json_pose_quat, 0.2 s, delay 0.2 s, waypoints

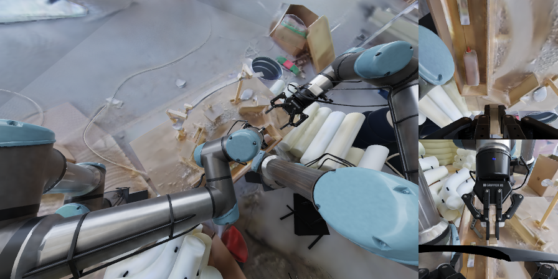R 252 -361 318, -36 68 -64, 88 47 0, 88. L 220 -295 276, 31 -59 -74, 88 47 0, 15. Camera 74 -3 765, 29 -13 -95, -17 -98 9
{"right": {"position": [0.252, -0.361, 0.318], "rotation": [0.363, -0.468, -0.776, -0.219], "gripper": 0.088}, "left": {"position": [0.220, -0.295, 0.276], "rotation": [0.307, 0.481, 0.800, -0.184], "gripper": 0.015}}

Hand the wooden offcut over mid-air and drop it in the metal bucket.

{"right": {"position": [0.246, -0.347, 0.311], "rotation": [0.364, -0.466, -0.776, -0.219], "gripper": 0.040}, "left": {"position": [0.220, -0.296, 0.277], "rotation": [0.307, 0.481, 0.800, -0.187], "gripper": 0.000}}
